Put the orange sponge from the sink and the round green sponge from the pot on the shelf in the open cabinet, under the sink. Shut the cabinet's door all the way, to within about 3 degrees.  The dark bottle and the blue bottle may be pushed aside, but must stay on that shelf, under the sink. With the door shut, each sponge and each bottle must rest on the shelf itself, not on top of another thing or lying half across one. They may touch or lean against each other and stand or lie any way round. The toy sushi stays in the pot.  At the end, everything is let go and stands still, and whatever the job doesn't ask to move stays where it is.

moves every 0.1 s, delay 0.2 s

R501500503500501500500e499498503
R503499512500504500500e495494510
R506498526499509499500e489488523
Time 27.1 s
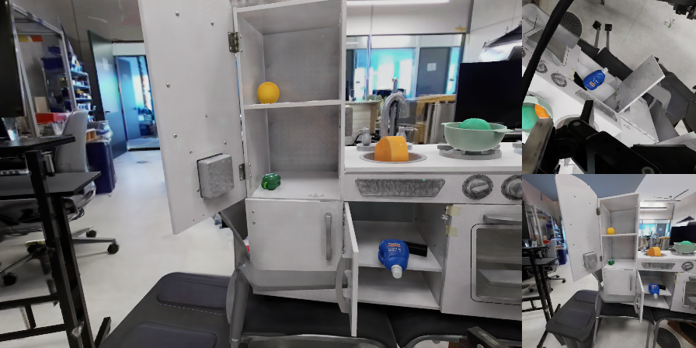C515 R602465338486597520413498451087e634404206

R511497544499516498500e482480539
R516498562498521497500e476474558
R520502579497525496500e470472575
R522508592497528496500e467474591
R524517602497531495500e466479604
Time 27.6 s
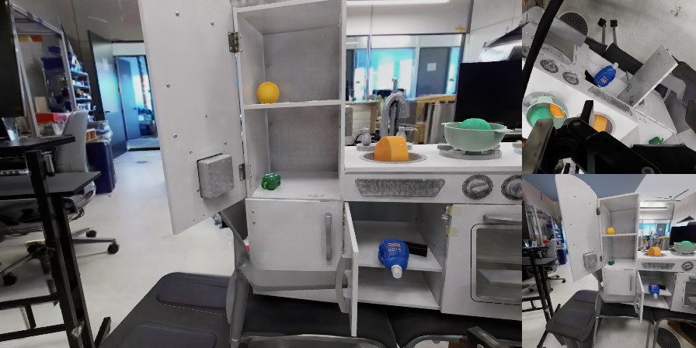C515 R605464347489597522407497464087e630400214

R525527608497532495500e468488612
R527538611497532496500e472499618
R528547610498532497500e478511619
R530555606498531498500e484522616
R530560599499529498500e490531609
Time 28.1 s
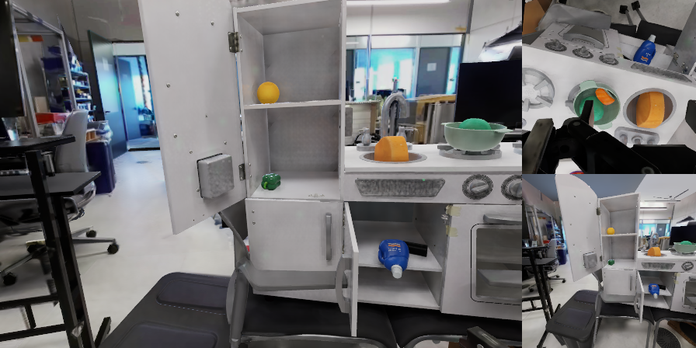C515 R613472379500598522400499502087e621395245

R528561590500527499500e494538599
R526559578500524499500e498541586
R522553566501520500500e501540571
R518542553501516500500e503535555
R513527539501511500500e503526538
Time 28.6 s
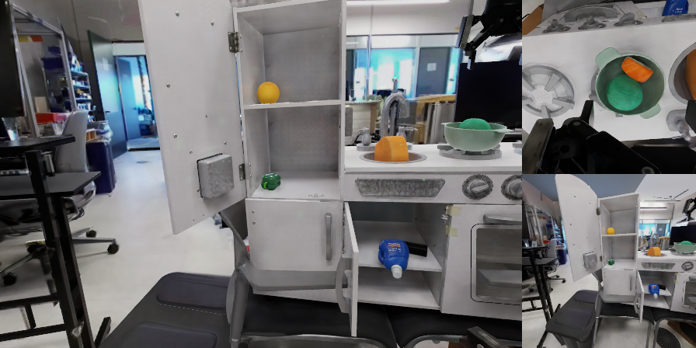C515 R622493407507598519406500533087e617402277

R508512526501507499500e502517523
R504501517502504499500
R502495511502502499500
R501495508
R502496507
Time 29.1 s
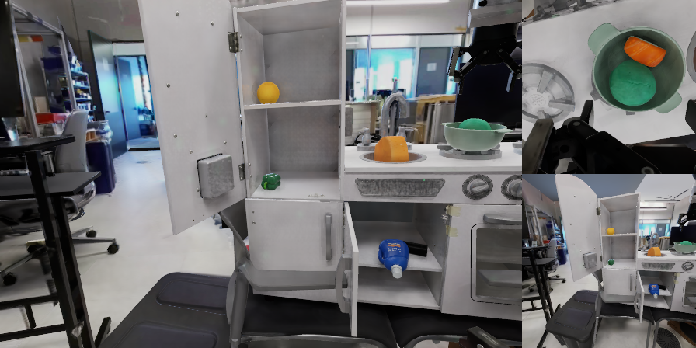C515 R626506419509598517411500545087e617411291

R502497506
R502498505
R501500503
R501501502
hold
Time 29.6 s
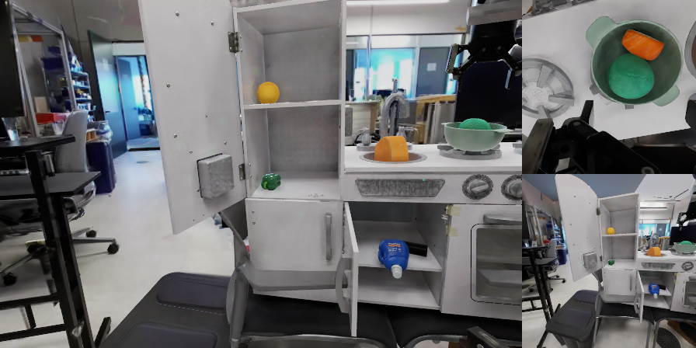C515 R627504420510598519411500546087e617411291

hold
hold
hold
hold
R499505500500503500483
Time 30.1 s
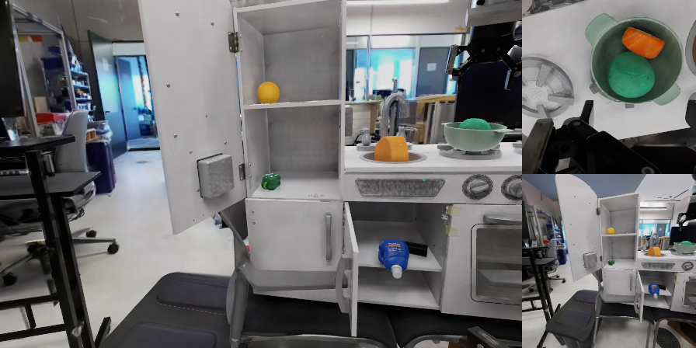C515 R627505421510598519411500546087e617412292

R499510501500506500483
R499523503500513500487
R498534505500518500500
R498528506500514500500
R499529507500510499500
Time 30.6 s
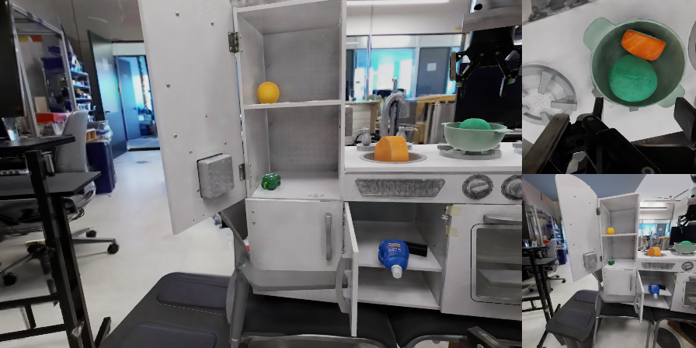C515 R627508420511598517415500553070e617413293

R502525508501508499500
R504523508501506499500
R504518506501505499500
R504515506501503499500
R503512505
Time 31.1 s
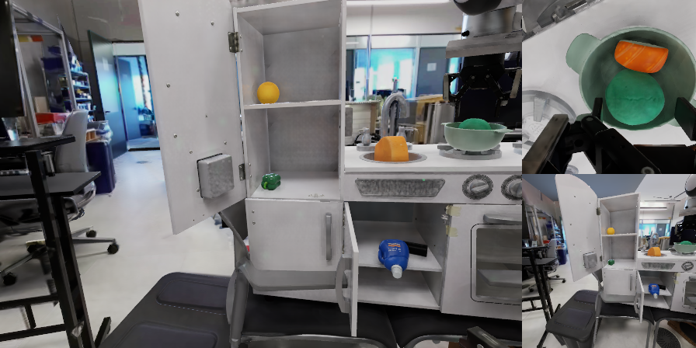C515 R626519422512598515423500564071e616417298

R503510505
R503510504
R503509504
R503509504
R503509504
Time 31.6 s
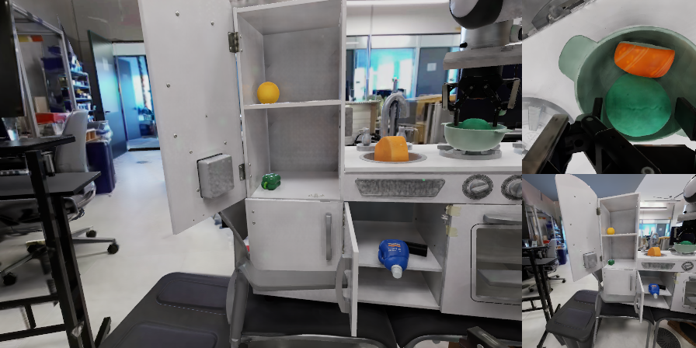C515 R627524423512598515424500565071e616420300

R503507503
R502504503
R502502502
R502500502
R502499502
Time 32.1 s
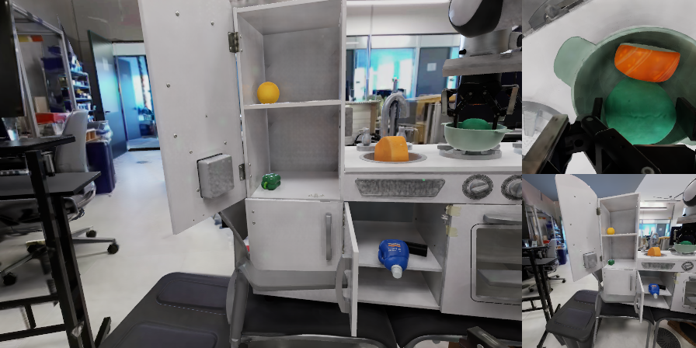C515 R627527423512598515424500565071e616421301

R502499502
hold
hold
hold
hold
hold
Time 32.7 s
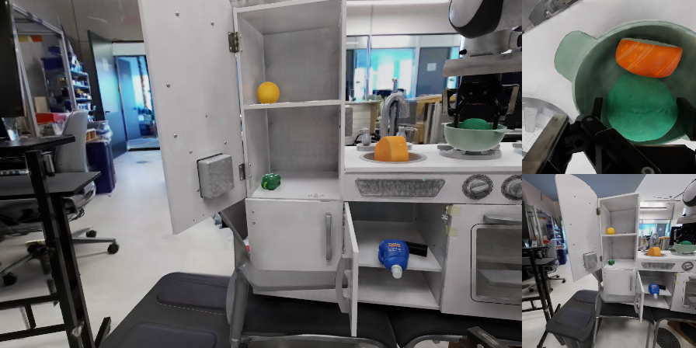C515 R628527424514598516424500565071e615421301

hold
hold
hold
hold
R500500499500499500460
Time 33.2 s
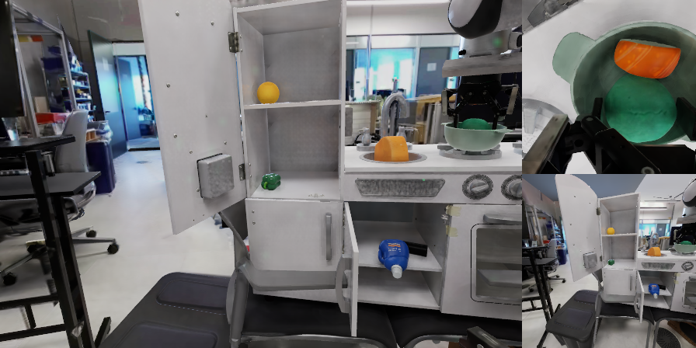C515 R628527424513598516424500565071e615421301

R500500499500499500460
R500500499500499500460
R500500499500499500460
R500500499500499500460
R500500499500499500460
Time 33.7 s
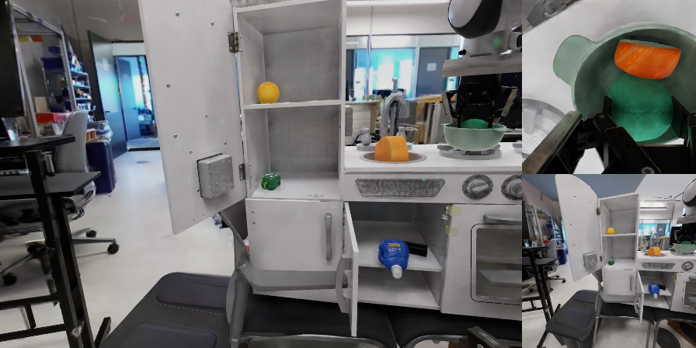C515 R628527424513598516424500565055e615421301

R500500499500499500460
hold
hold
hold
hold
R498492498
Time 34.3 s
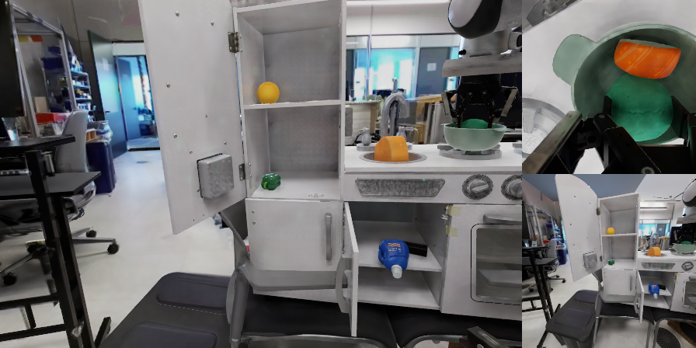C515 R628527424513598516424500565055e615421301

R497483498501499499490
R492462496503498497490
R488444493504497496490
R481445481505496494490
R476454468506497493490
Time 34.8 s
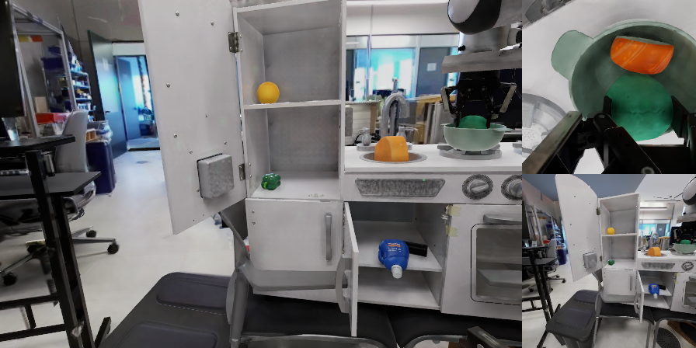C515 R627525425513598517423499564055e615420301

R475469461505499492490
R474487456506500492490
R474499454507501493490
R474507453507501493490
R481506461506501495490
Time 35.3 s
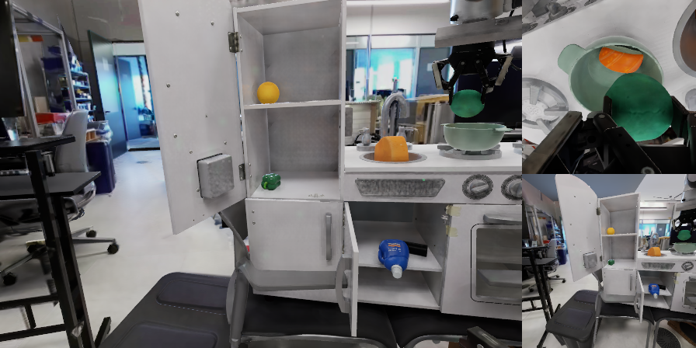C515 R617510418520594527419501559055e612409288

R481506461506501495490
R481505462507501495490
R477506460508501494490
R481503466507502496490
R480506467507501496490
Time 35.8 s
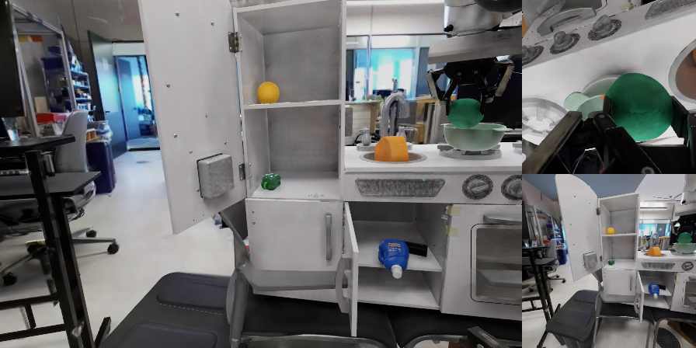C515 R607514405527590534418503557055e609404280

R480509468507500496490
R478514467508499495490
R482511473506500497490
R483515476506499497490
R483518480507499497490
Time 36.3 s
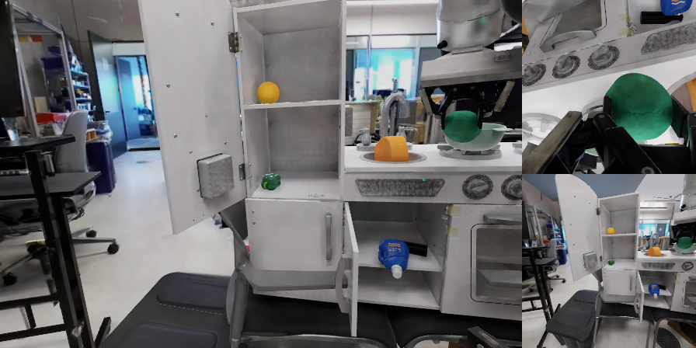C515 R598520394532586540417504556055e608401274

R482524479508498496490
R485520484506499497490
R485526489506498498490
R486530494506497498490
R485537495506495498490
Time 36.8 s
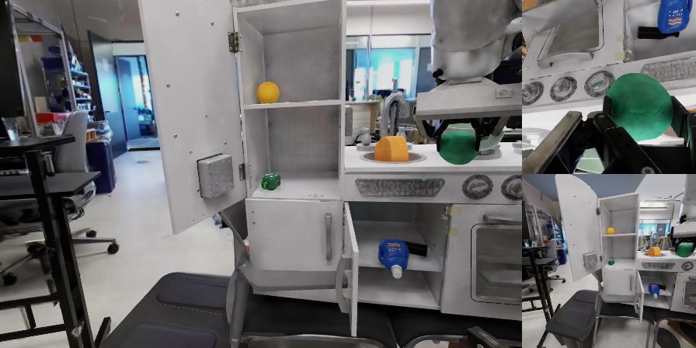C515 R591529385534582546415505553055e605402274

R488532497505497499490
R489535500505496499490
R489536504505496499490
R487541506505495499490
R489533509504496500490
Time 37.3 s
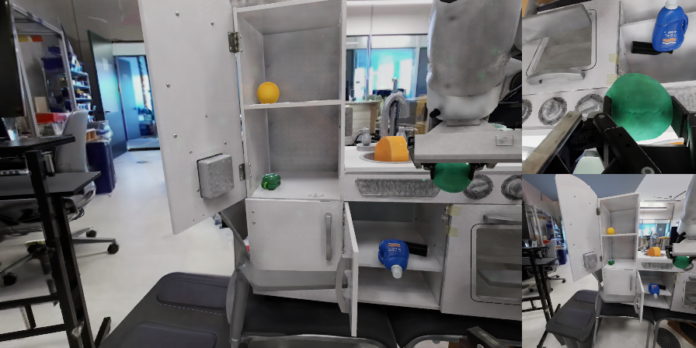C515 R587541380533579551412506547055e600405279

R487536510505495500490
R486538511505495500490
R484542511506494500490
R486535511505495501490
R484537511505495501490
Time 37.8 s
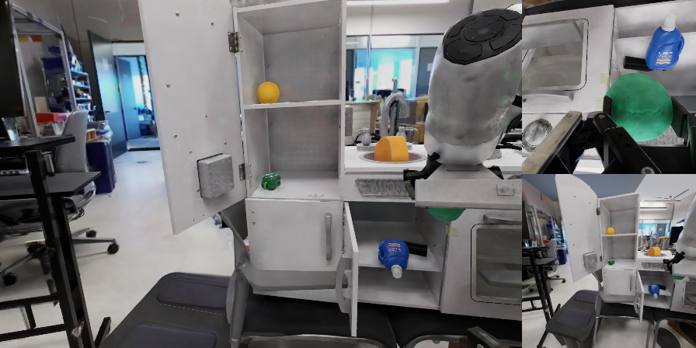C515 R584555379531577556409507541055e594412287

R482539511505494501490
R481544510505494501490
R484536510505495501490
R484538511506495500490
R483539512506495500490e497533527
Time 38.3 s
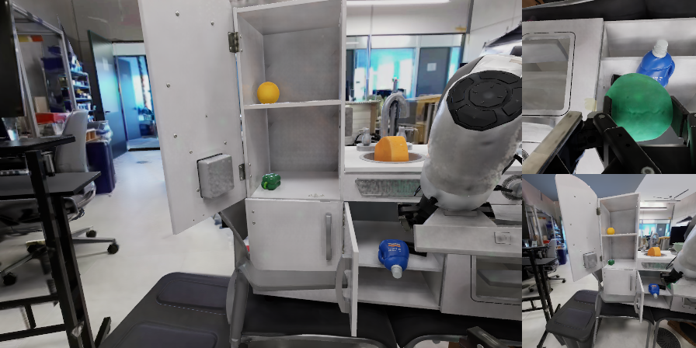C515 R580570378527576559406507534055e588421294

R481543511506494501490e501536529
R484536511505495502490
R486538514506495502490
R486539518507495502490
R483543519507494502490e512544530
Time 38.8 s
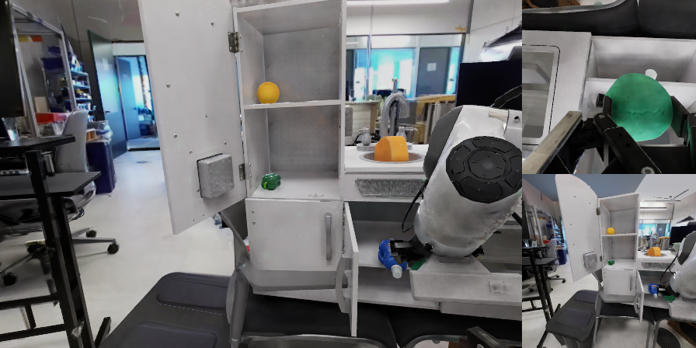C515 R576584377524573564404508527055e585431302

R485540530508494502490e520545532
R491534542509495503490
R497524546508497503490
R499513553509497502490e528534523
R498506555510497502490e531530520
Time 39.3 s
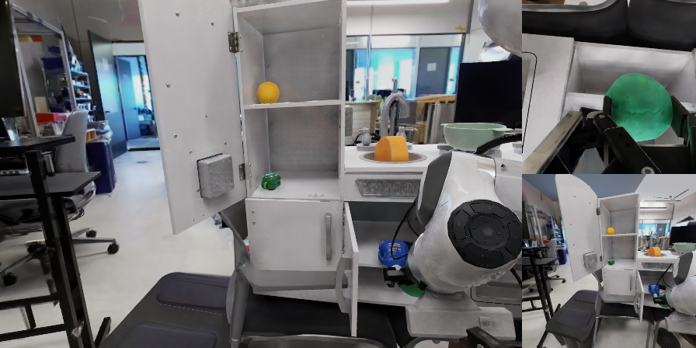C515 R574597382520569570402508520055e588443310

R496502548508497502490
R500501550508498501490
R501500553508498501490e528528514
R498500548508497501490e528526513
R499501550508497501490
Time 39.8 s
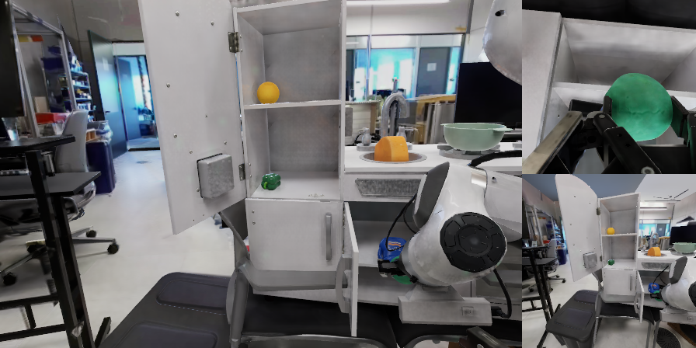C515 R576599397518563576402506518055e596452316

R504502553509498501490
R503501548508498500490
R500501551509497500490e520533509
R498501553509497500490e520536508
R499501547508497501490
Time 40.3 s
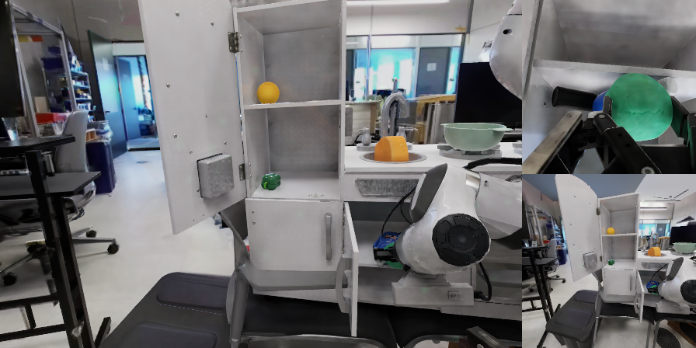C515 R578599411516557581401505516055e603459319

R499501546507497501490
R496500544507497501490
R492500541506496501490
R491500534505497501490
R490500530504496501490
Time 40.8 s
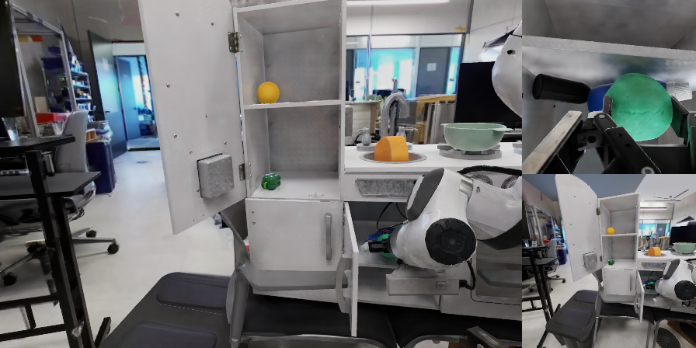C515 R579600424513551585401505513055e607467321

R490500527503496501490
R489499525503496501490
R490498523503497501490
R490498522503497501490
R490498521503497501490
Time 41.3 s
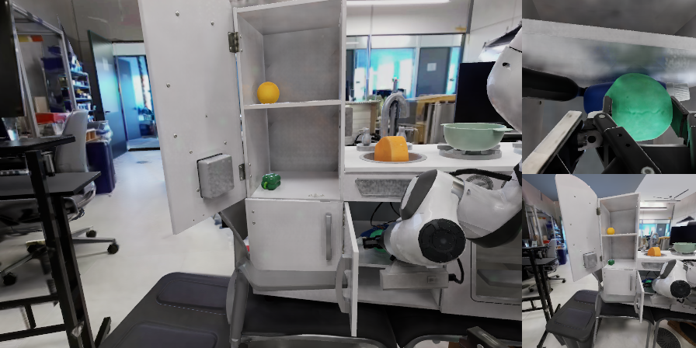C515 R577600431511548587401504510055e607473321

R490498520503496501490
R490498519503497501490
R492498516503497501490
R492497514503498501490
R493497511502498501490
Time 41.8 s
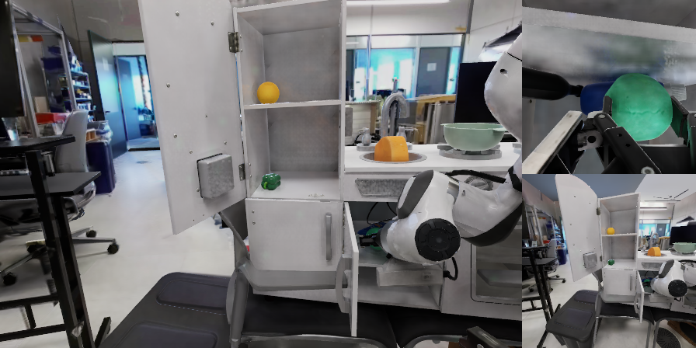C515 R576600435509547588400504508055e606476322

R493497510
R494496510
R494496510
R495497509
R497499506
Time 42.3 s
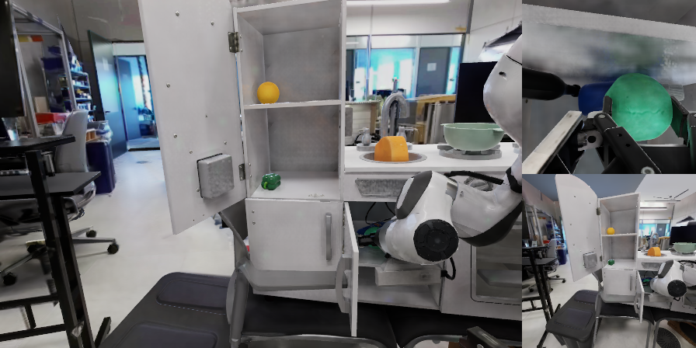C515 R575600436508547588400504507055e606478321

R499500503
hold
hold
hold
hold
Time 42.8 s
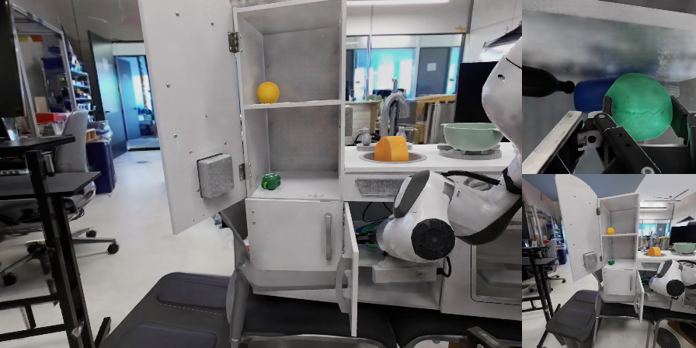C515 R574600438507545589400503506055e606479321

hold
R501499499500500500517
R501499499500500500517
R501499499500500500517
R501499499500500501517
R501499499500500501508
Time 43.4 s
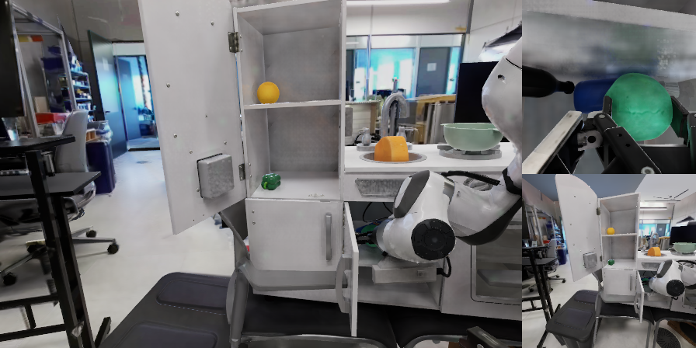C515 R574600438507545589400503506059e606479321

hold
hold
R499500498
R499500498
hold
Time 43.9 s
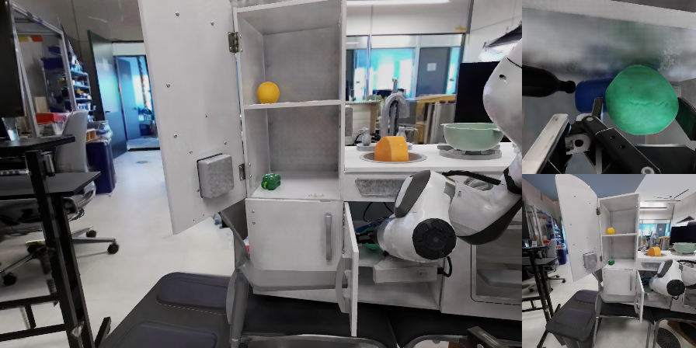C515 R574600438507545589400503506071e607479321

hold
hold
R500496492
R499493484
R498488471499501500500
R499482461
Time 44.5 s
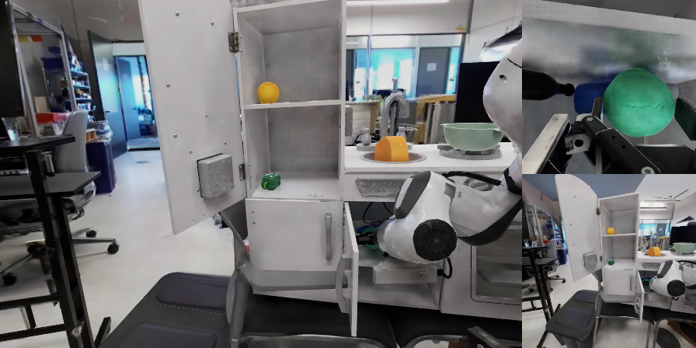C515 R574600437506546589400502506071e607478321

R499478455499501500500
R500476451
R501474448499502500500
R502474449e514453494
R503472449499502500500e518454492
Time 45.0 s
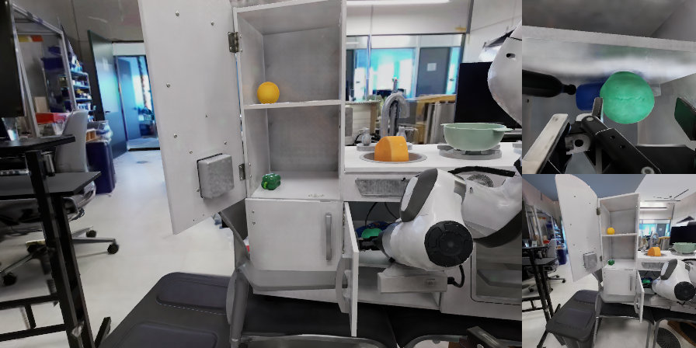C515 R571597424505548587400501506071e607467321

R505470450
R507469452499502499500
R509453457499502499500
R510438460e520435476
R513422470499502499500e523427468
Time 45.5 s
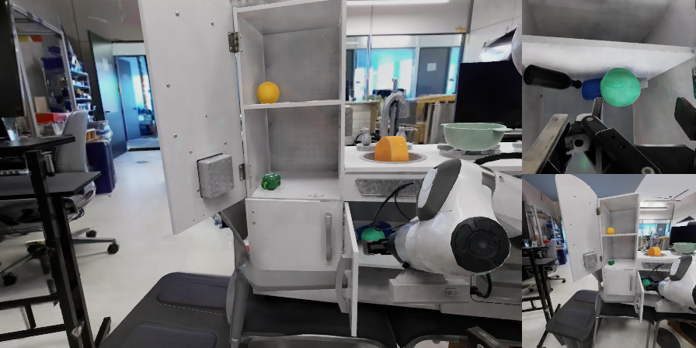C515 R570590407505551586400499506071e611453318

R517413478498502498500
R519433486498502496500
R518433487497501496500
R515432487497501496500e509445458
R514425489497501496500e508443451
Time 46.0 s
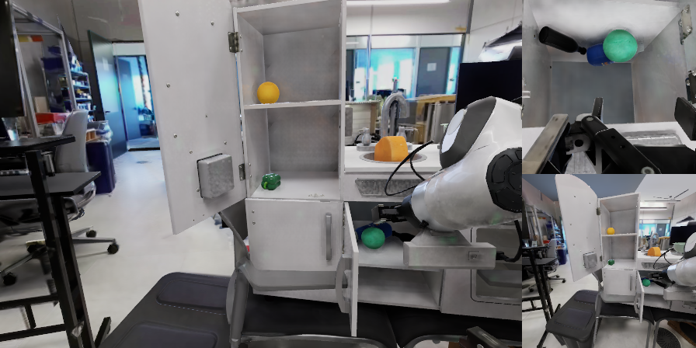C515 R572567399504552585400496507071e618432309

R515417491497501496500
R519417504496501496500
R521420516496501497500
R520438528497501497500
R516457534498501498500
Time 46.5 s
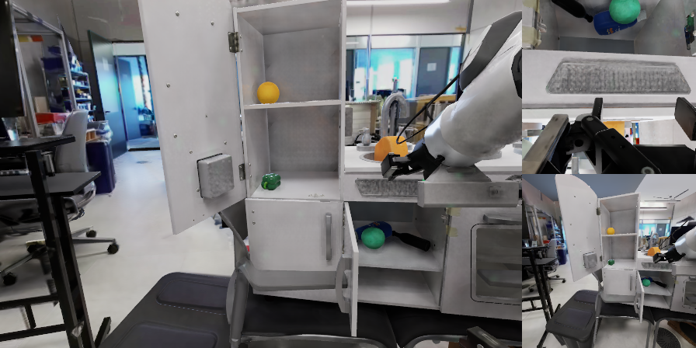C515 R574544398505555583400497507071e620415296

R512476535
R509489533497501498500
R508495530497501499500
R505499524
R504501522
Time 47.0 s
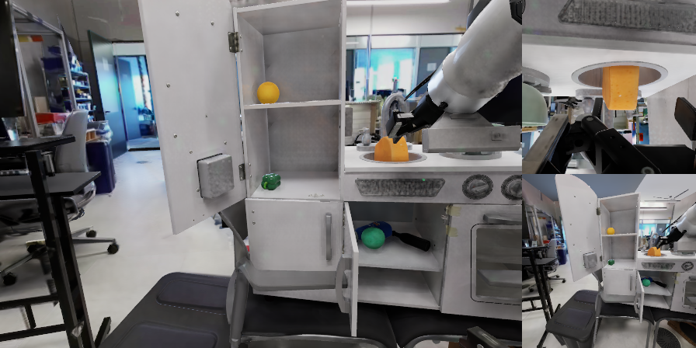C515 R580526406506556583400499508071e621409288

R503501521
R503501520
R503500520
R504500520
R504500520
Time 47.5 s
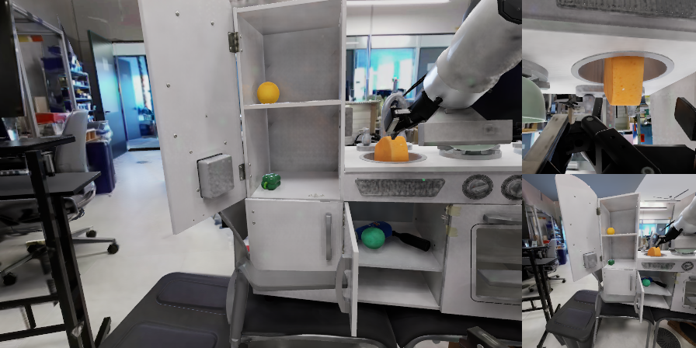C515 R581524412506557582400499508071e622411290

R504500518
R503501515
R502502512
R502502511
R502502510
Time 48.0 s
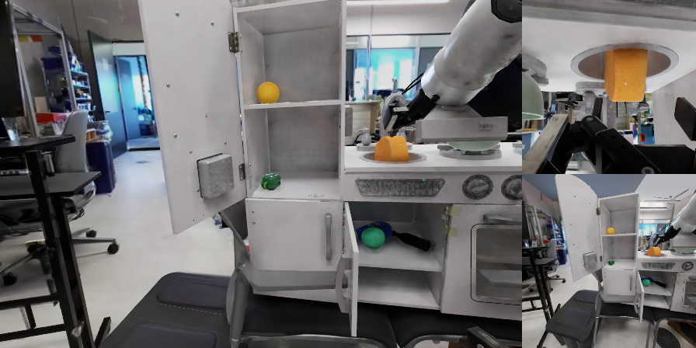C515 R582523415506557582400499508071e622412291

R501502509
R500502506
R499502503
hold
hold
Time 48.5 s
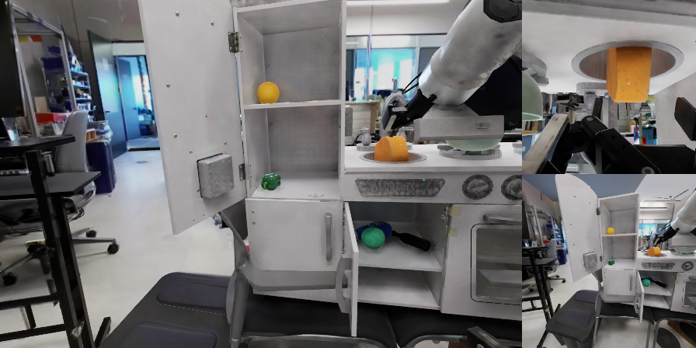C515 R583524417507558581400499509071e623413293

R499498499
R500498499
R501498499
R501498499
R501498499
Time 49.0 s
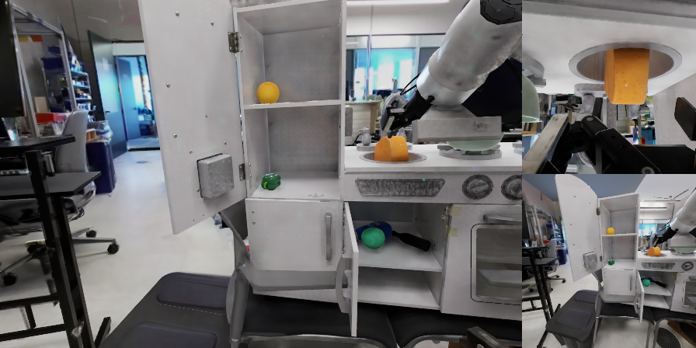C515 R582525418507558581400499509071e623414293

R501498499
R501498499
R501498499
R501502504500500499513
R502507509500499499513
R503516520500498500510
R503526529
R501528528
R499531530500497500500
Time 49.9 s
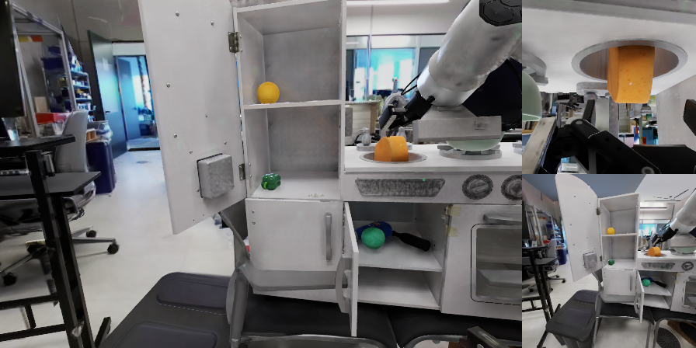C515 R583525420507558581400500509084e623415295

R497528529500497500500
R497524529501497500500
R496519524501497500500
R496516521
R497514518
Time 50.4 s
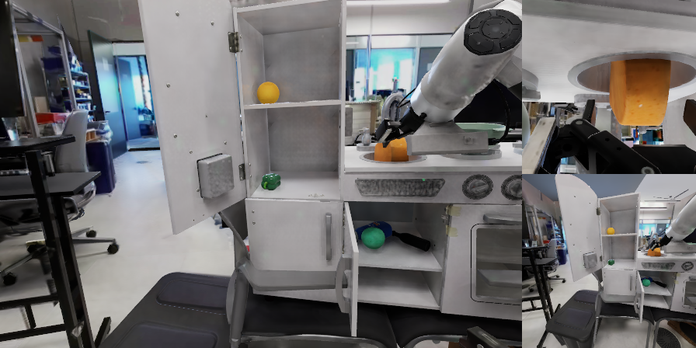C515 R585533428507558581400500508084e625423302

R497513517
R497512515
R497512514
R497512514
R497512514
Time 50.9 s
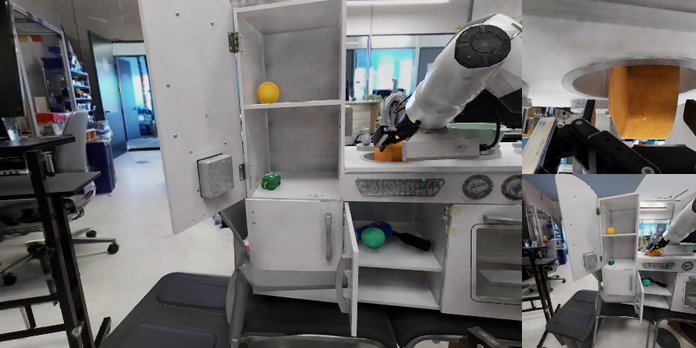C515 R585536432507558581400500508084e625428306

R497510512
R497509509
R497507507
R497506505
R497505505
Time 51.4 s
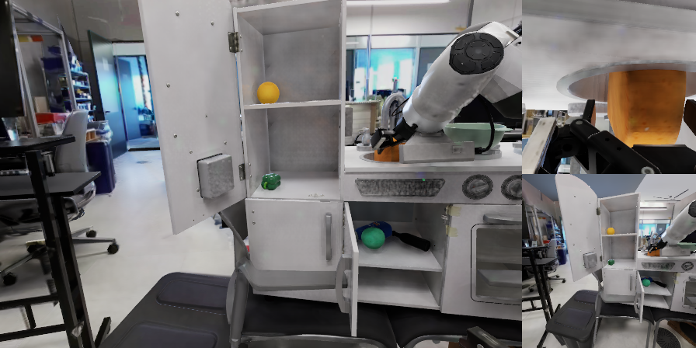C515 R585538435506558581400500508084e625430308

R497505504
R498505504
R499504503
R499502502
hold
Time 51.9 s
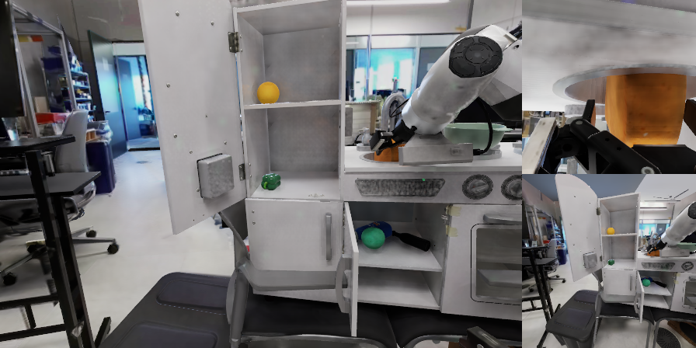C515 R584539436505558581400501506084e626432309

hold
R499498499
hold
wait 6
R501499499500500501460
R501499499500500501460
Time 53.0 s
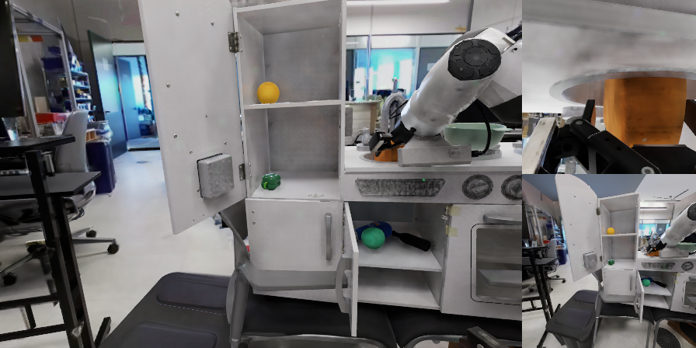C515 R584539436505558581400500506084e626433309

R501499499500500501460
R501499499500500500460
R501499499500500500460
R501499499500500500460
R501499499500500500460
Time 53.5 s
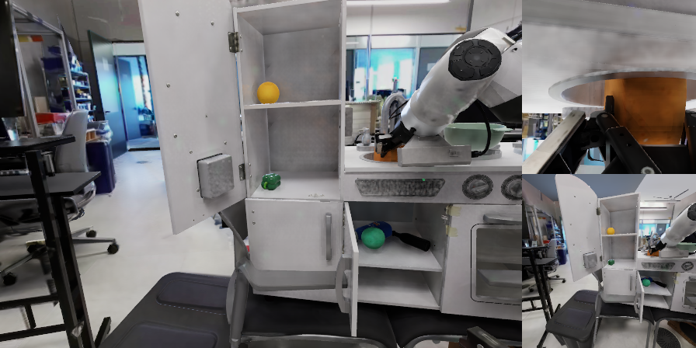C515 R584539436505558582400500506046e626433309

R501500499500500500460
R501500499500500500460
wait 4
R500491498
R500483497500501500490
R499462495500503500490
R499445493500504500490
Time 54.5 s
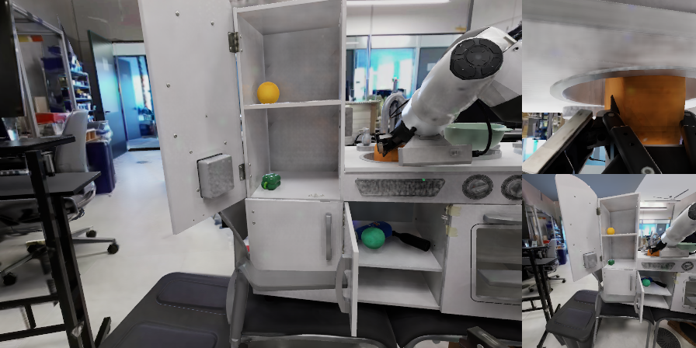C515 R584539436504558582400500505041e626432309

R497438479499504499490
R497438465499504498490
R497458452499504497490
R498477445499503496490
R500492442498504497490
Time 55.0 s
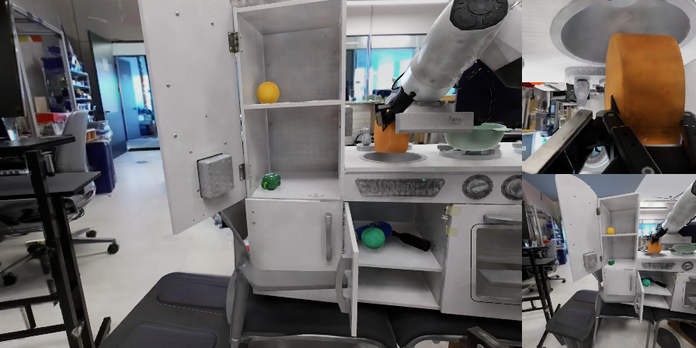C515 R582520432506557582400497509041e624421300

R504499455499505498490
R505499458500505498490
R504498458501505498490
R502497454501505498490
R501495463502504498490
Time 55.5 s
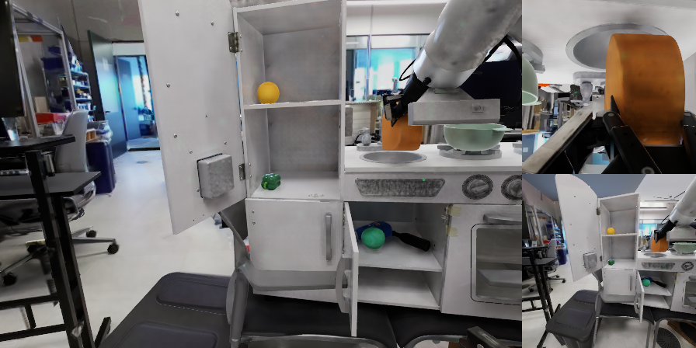C515 R580518414508559581401498511042e620409288

R501496462502504498490
R501498461502504498490
R500500457502504498490
R500499467503504498490
R500507471503504498490
